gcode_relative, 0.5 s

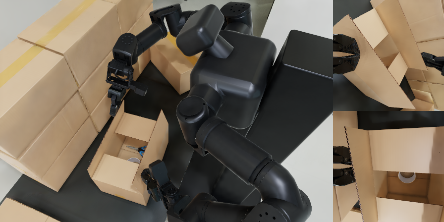R 403 133 280, 7 36 -93, -18 92 34, 0. L 142 309 281, 69 -38 -62, -54 -84 -8, 0. Camera -87 583 1229, 25 -50 -83, -90 -43 -1

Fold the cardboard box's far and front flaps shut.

T1 G91 G1 X-19.2 Y-2.6 Z-12.3
T2 G91 G1 X19.8 Y3.1 Z-16.6
